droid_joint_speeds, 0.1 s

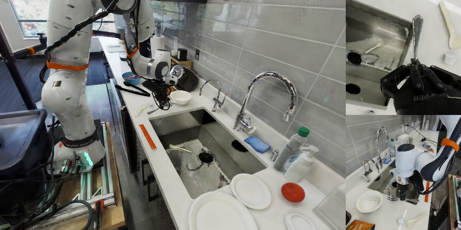R joints -2 17 30 -139 -20 154 23, 419 245 223, -1 0 -100, -35 94 0, 9. Camera 132 -616 787, 32 76 -57, 93 -36 5

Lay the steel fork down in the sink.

[-0.08, 0.01, -0.12, 0.02, -0.06, 0.00, -0.03, 0.99]
